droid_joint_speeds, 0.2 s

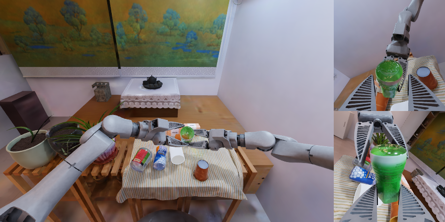R joints -24 -67 -79 -83 28 36 23, 424 -99 151, 42 85 -33, 82 -19 55, 57. L joints 59 33 21 -114 4 10 -55, 381 -66 212, 34 -85 -41, -85 -9 -52, 86. Base. Camera -120 30 646, 86 -2 -51, -2 -100 1

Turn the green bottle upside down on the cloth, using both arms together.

[0.00, 0.00, 0.00, 0.00, 0.00, 0.00, 0.00, 0.55, -0.14, -0.16, 0.20, 0.18, 0.12, 0.00, 0.09, 0.29, 0.000, 0.000, 0.00]
